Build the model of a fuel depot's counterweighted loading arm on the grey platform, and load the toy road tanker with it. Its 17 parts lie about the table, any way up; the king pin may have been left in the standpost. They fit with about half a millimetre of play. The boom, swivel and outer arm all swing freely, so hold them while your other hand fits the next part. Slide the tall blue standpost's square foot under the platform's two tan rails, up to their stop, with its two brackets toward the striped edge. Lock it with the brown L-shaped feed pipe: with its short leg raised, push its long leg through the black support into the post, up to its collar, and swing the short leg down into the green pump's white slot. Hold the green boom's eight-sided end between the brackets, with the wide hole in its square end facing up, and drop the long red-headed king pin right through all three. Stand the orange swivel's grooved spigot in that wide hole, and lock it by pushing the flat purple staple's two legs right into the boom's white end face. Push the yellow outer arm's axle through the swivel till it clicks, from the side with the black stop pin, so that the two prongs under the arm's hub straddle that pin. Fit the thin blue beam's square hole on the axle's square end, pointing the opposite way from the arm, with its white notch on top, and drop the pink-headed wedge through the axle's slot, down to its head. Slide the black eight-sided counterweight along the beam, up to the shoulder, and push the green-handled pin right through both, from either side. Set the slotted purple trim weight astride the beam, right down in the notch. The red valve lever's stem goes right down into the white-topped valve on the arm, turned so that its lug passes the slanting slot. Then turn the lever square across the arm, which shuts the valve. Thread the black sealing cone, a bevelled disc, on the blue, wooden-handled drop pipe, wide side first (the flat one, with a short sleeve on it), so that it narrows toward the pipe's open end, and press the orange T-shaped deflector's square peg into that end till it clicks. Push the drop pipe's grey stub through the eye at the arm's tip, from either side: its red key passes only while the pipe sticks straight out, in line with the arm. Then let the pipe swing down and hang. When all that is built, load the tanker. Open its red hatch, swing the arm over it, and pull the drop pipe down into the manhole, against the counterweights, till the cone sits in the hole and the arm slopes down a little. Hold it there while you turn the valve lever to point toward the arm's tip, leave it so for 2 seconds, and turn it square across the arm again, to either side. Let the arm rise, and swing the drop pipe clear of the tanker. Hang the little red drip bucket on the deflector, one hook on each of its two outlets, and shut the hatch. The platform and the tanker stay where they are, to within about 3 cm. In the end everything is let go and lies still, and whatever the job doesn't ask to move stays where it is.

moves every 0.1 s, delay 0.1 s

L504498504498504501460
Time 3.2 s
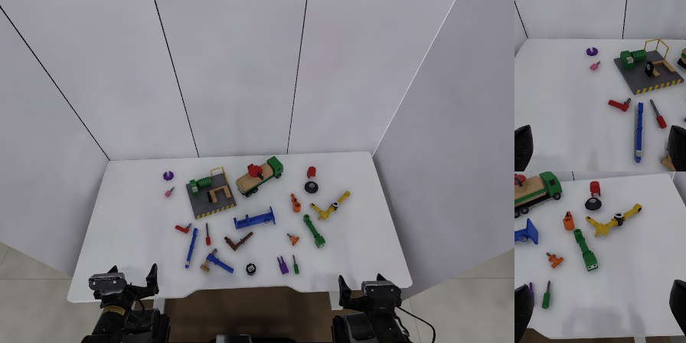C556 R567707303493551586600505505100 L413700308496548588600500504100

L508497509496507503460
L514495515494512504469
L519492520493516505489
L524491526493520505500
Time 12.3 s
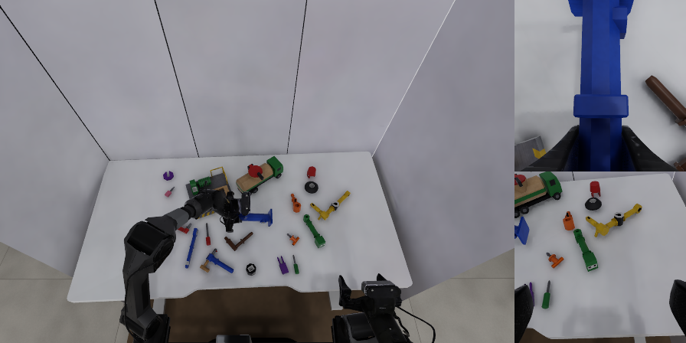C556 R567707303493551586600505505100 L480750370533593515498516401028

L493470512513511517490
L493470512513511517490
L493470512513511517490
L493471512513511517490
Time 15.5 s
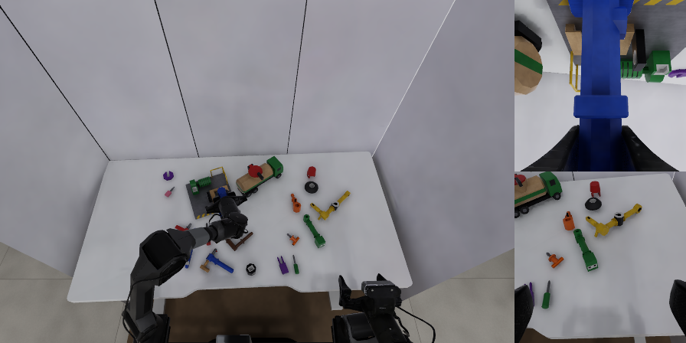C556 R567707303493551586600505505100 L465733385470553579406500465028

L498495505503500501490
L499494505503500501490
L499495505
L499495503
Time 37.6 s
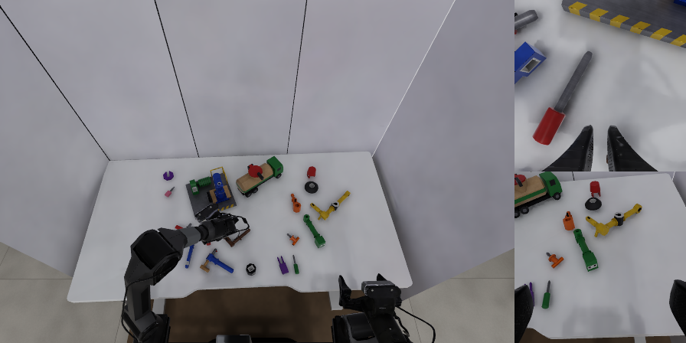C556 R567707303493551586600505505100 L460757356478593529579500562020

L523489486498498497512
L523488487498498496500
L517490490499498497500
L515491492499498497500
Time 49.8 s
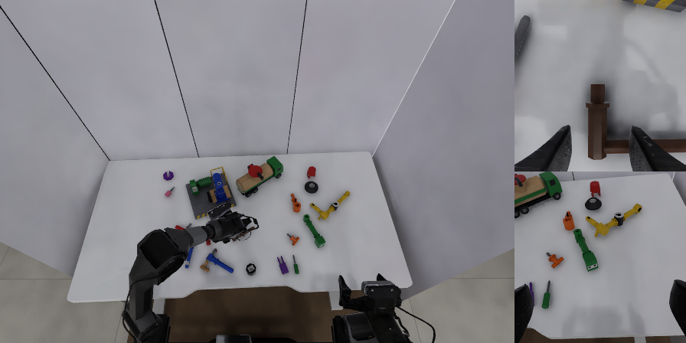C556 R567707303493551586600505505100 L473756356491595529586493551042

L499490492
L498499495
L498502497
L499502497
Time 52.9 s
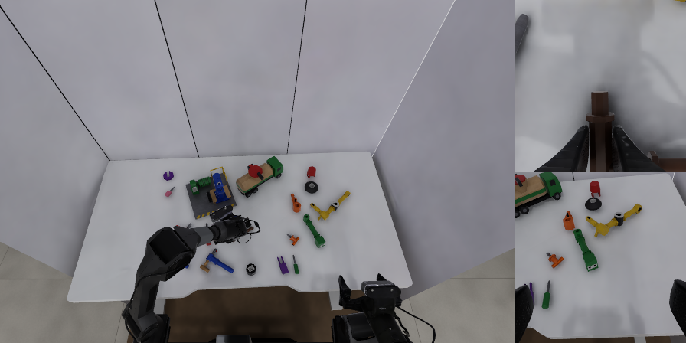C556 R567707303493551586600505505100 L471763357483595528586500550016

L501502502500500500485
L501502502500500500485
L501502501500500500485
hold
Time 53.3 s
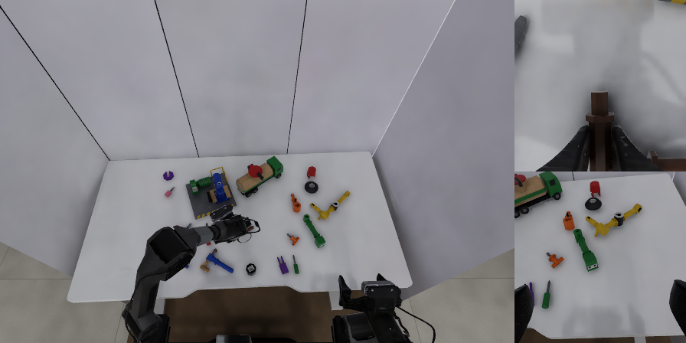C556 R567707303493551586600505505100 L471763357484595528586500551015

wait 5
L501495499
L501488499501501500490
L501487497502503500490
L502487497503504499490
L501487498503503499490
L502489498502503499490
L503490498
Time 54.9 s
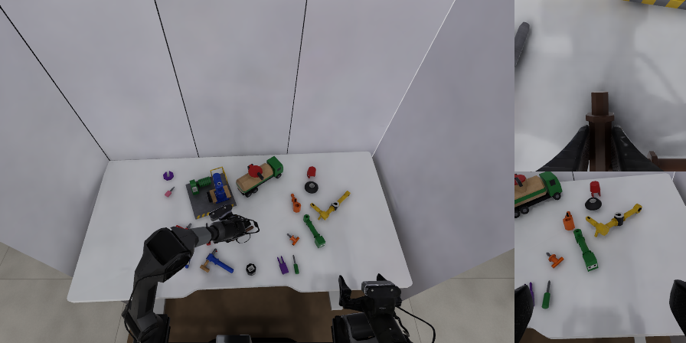C556 R567707303493551586600505505100 L471761357485594530588498548015

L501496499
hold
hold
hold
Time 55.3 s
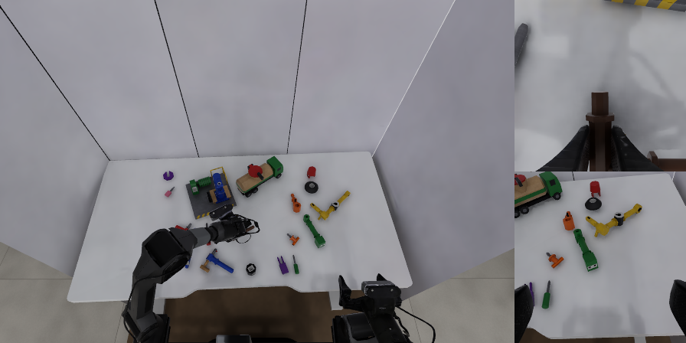C556 R567707303493551586600505505100 L471760357486594531588498547015

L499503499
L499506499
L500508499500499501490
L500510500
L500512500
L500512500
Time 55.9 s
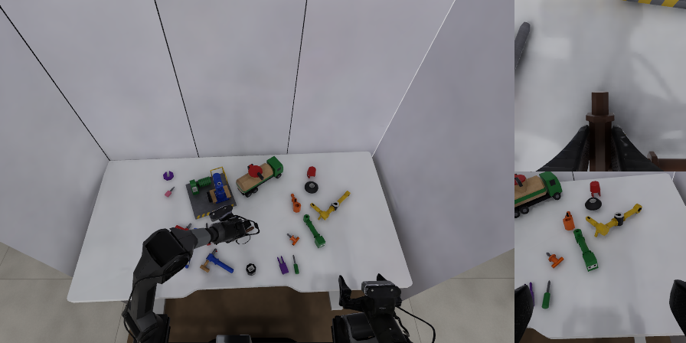C556 R567707303493551586600505505100 L471762357485594531588498547015

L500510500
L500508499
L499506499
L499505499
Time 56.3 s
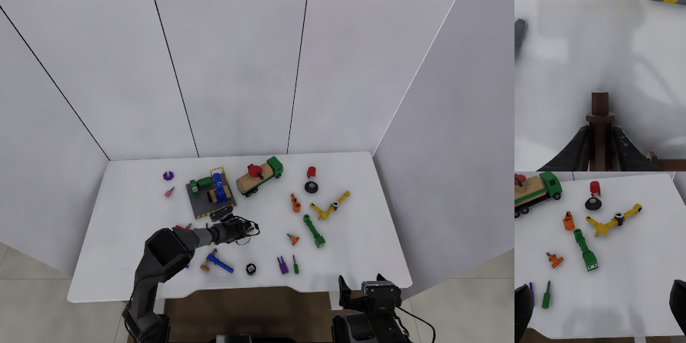C556 R567707303493551586600505505100 L471763357485594531588498547015

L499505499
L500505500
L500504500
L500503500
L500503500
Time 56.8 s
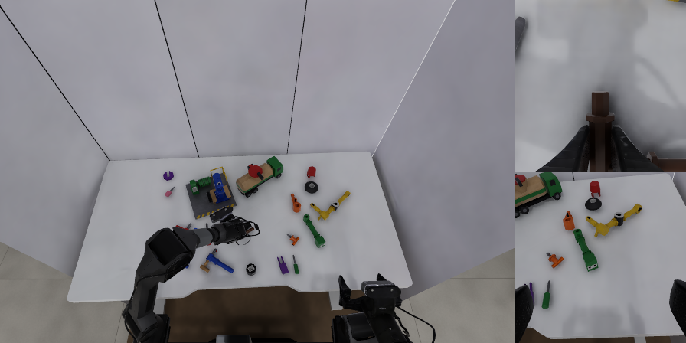C556 R567707303493551586600505505100 L471763357485594531588499548015

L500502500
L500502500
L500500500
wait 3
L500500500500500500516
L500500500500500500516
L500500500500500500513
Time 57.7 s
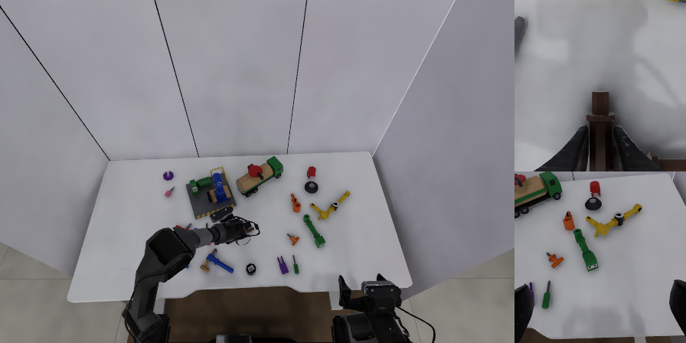C556 R567707303493551586600505505100 L471764356484594530588499548029

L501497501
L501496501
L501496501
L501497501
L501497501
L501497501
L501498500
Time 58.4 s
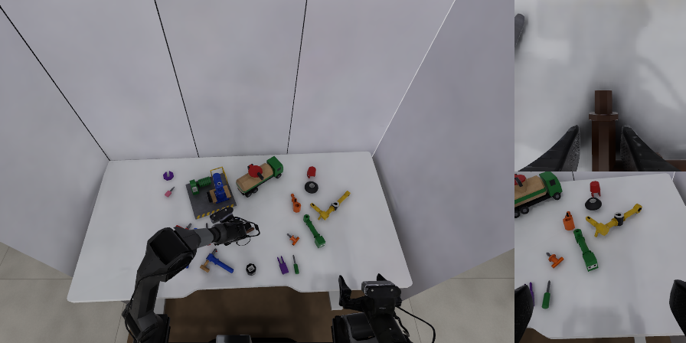C556 R567707303493551586600505505100 L471764356484594530588499548030

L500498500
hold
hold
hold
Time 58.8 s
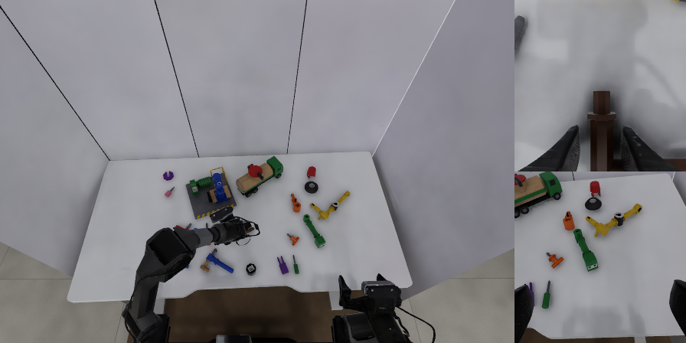C556 R567707303493551586600505505100 L471764357484594531588499548030

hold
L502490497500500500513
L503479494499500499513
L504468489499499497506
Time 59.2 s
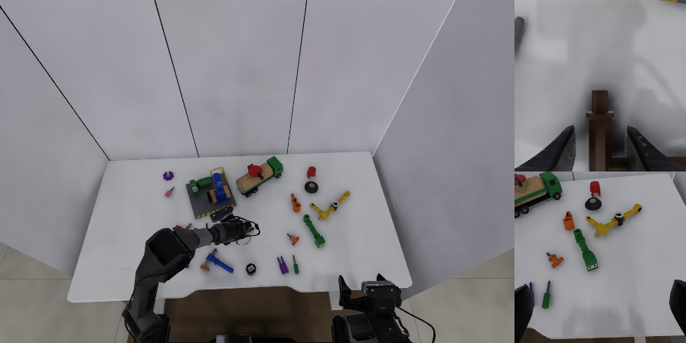C556 R567707303493551586600505505100 L472761356486594532588497548042

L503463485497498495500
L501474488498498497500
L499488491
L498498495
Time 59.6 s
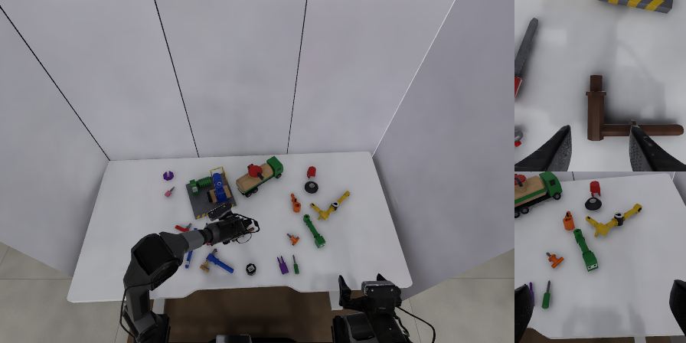C556 R567707303493551586600505505100 L473752354490595531587493549042

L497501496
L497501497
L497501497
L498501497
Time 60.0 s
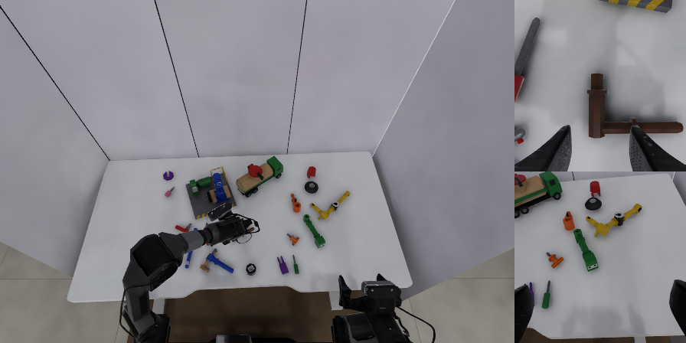C556 R567707303493551586600505505100 L473751353489595531587494549042

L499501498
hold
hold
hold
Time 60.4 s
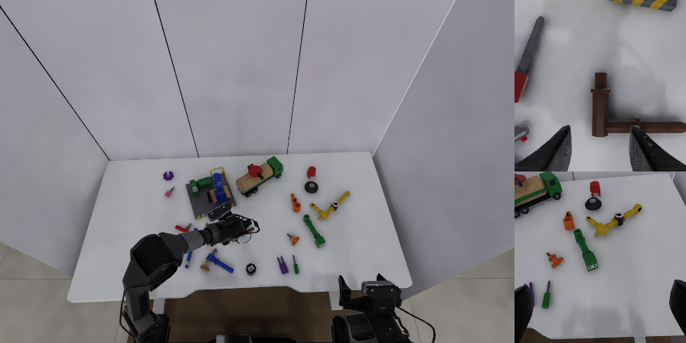C556 R567707303493551586600505505100 L473751353489595530587494550042

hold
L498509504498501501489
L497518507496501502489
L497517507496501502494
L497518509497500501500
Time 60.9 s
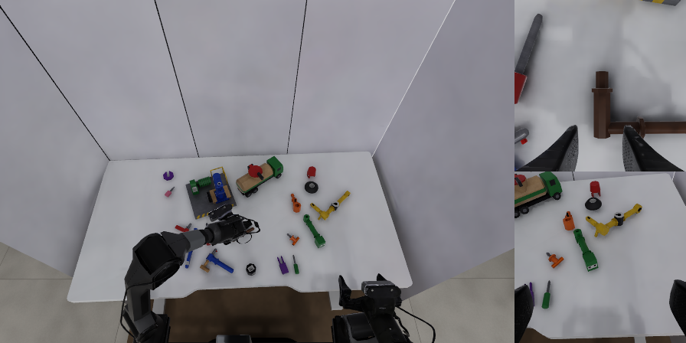C556 R567707303493551586600505505100 L472755353487595527588498548032

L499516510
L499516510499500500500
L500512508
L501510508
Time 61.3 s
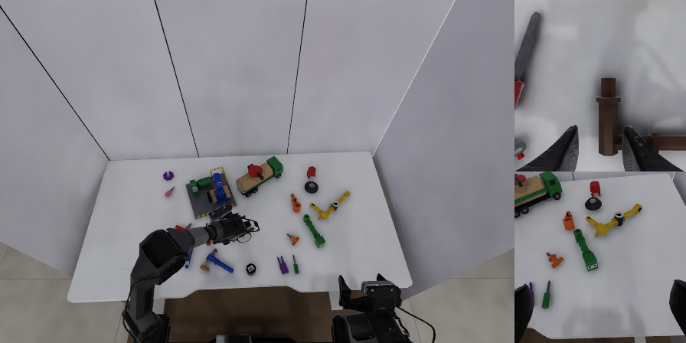C556 R567707303493551586600505505100 L471759354485596524588502548032

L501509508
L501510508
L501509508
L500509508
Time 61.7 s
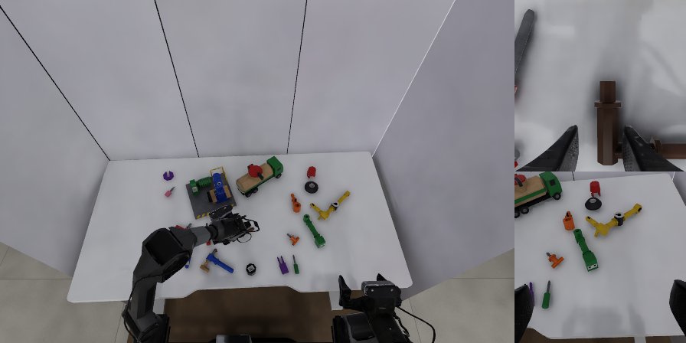C556 R567707303493551586600505505100 L471761355485596524588502548032

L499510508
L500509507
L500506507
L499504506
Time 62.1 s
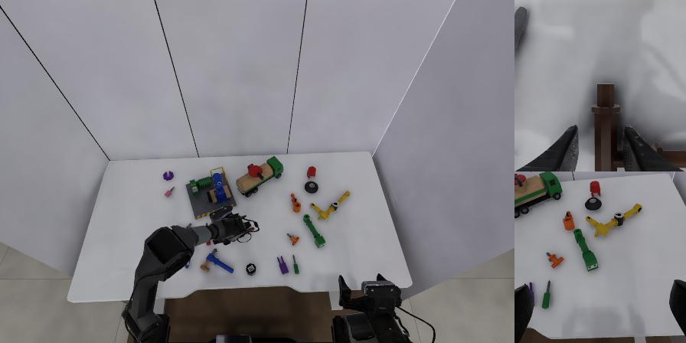C556 R567707303493551586600505505100 L471763355486596524588501548032

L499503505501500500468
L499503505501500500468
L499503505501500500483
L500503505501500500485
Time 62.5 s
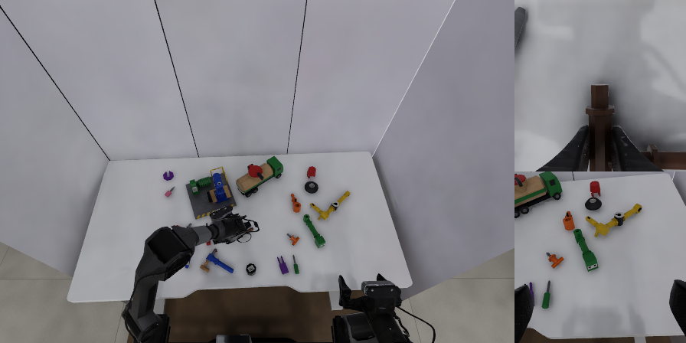C556 R567707303493551586600505505100 L471763356486596524588501548015

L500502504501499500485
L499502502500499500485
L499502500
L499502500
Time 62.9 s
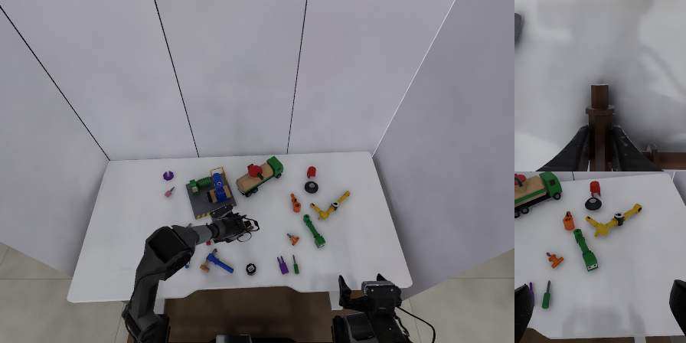C556 R567707303493551586600505505100 L471763357486596525588500548015

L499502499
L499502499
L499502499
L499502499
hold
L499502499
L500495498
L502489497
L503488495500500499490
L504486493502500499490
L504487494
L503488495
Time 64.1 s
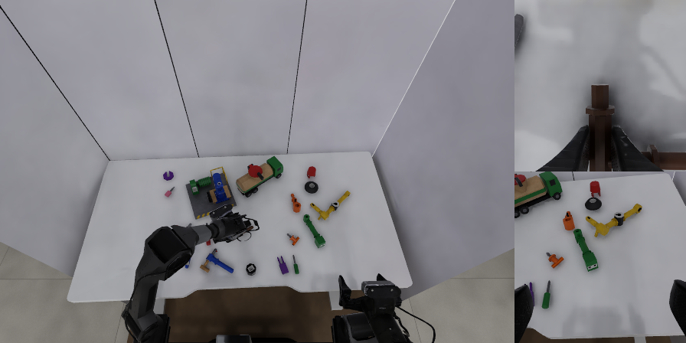C556 R567707303493551586600505505100 L471763356486596525587500549015

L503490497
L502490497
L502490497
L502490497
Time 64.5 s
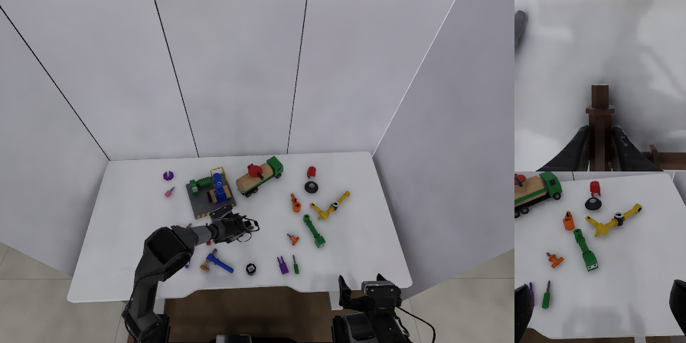C556 R567707303493551586600505505100 L472762356486596525587499549015

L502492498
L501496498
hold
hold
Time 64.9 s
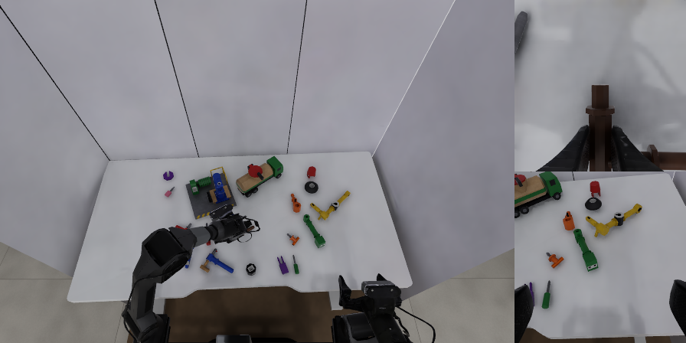C556 R567707303493551586600505505100 L472760355487596526587498549015

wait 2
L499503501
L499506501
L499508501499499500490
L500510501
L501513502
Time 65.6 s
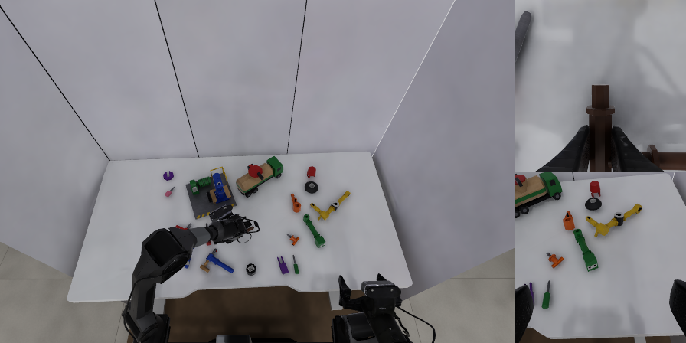C556 R567707303493551586600505505100 L472761355486595526587499549015

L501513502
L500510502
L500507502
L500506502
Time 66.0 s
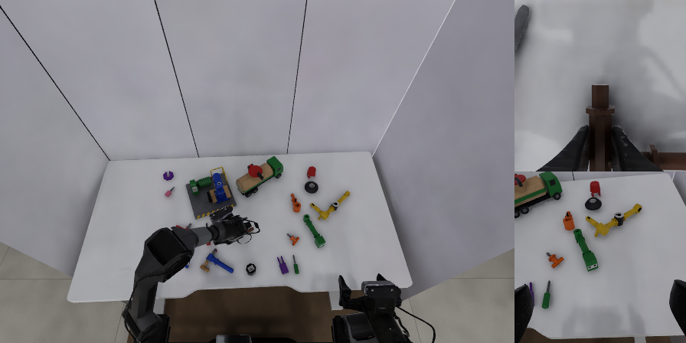C556 R567707303493551586600505505100 L471763355486596526587500549015

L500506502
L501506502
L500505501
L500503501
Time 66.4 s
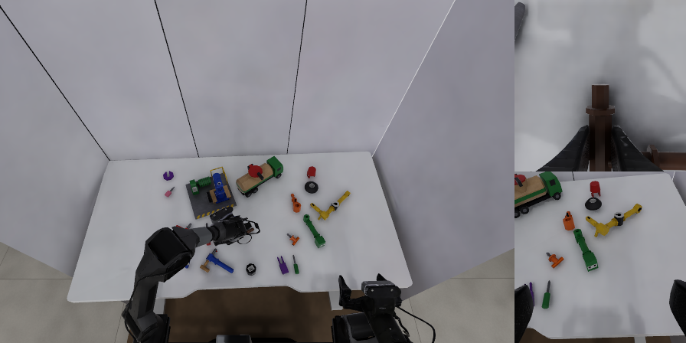C556 R567707303493551586600505505100 L472763355486596526587500549015

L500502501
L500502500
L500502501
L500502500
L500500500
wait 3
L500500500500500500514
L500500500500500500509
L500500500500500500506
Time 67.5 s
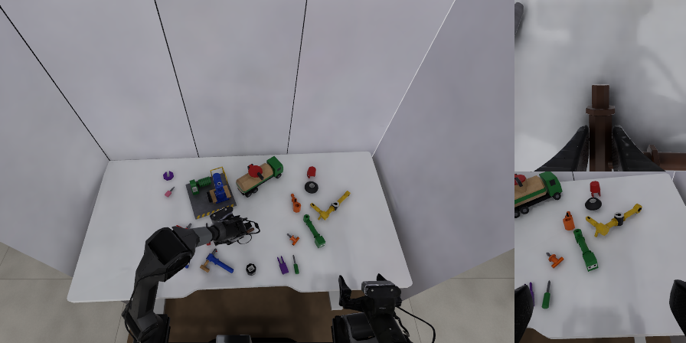C556 R567707303493551586600505505100 L472764355486596525587500549021

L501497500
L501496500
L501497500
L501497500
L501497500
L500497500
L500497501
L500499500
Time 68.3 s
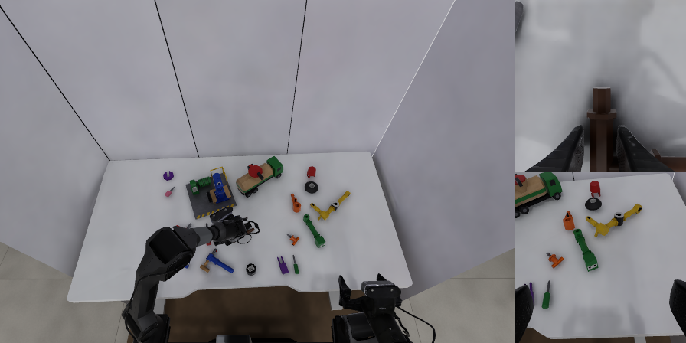C556 R567707303493551586600505505100 L472764355486596526587499549024

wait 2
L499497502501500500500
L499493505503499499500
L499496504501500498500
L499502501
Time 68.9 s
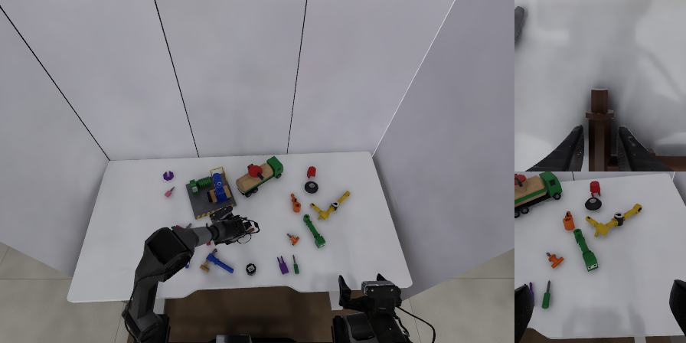C556 R567707303493551586600506505100 L472763356487595527587498549024

L499506499498500498500
L500508498497500498500
L500507498497500499500
L500506498
